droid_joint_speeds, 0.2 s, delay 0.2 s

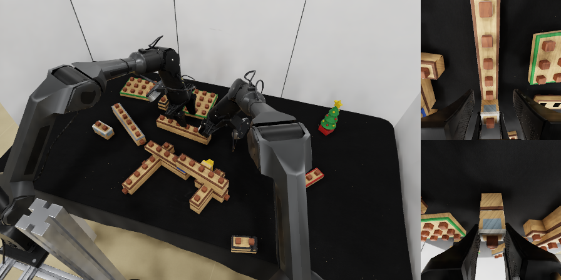R joints 28 138 -107 32 50 105, 432 14 62, 6 51 -86, -99 11 0, 31. L joints -23 134 -114 -13 67 -99, 445 82 75, 0 -25 -97, 99 -12 3, 53. Camera -133 -193 736, 60 20 -77, 32 -95 0

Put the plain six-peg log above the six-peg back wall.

[0.00, 0.00, 0.00, 0.00, 0.00, 0.00, 1.00, 0.00, 0.01, -0.02, 0.00, 0.01, 0.00, 0.49]
